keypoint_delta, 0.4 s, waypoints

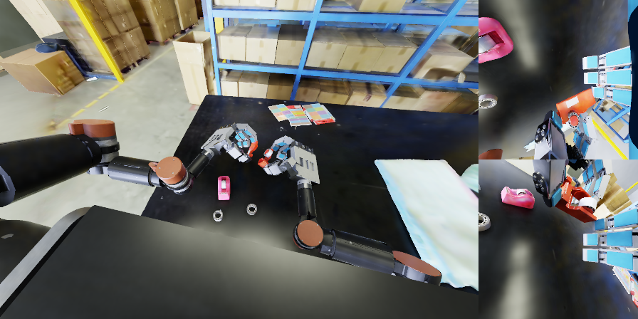R 129 504 384, -51 82 27, -61 -12 -79, 67, tips -99 -51 144, -129 -154 145, -84 -144 139, -56 -159 135. L 29 493 430, 60 79 -15, 7 14 99, 71, tips -101 51 143, -124 155 144, -83 149 140, -53 159 135. Base. Head 11 52. Camera 650, -1 78 62, 100 1 0

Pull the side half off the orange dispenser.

R500500500497499497503500504t500500500i500500500m500500500r500500500 L530528514394536526412556533t500500500i500501500m500500500r500500500 B500500501 E500500
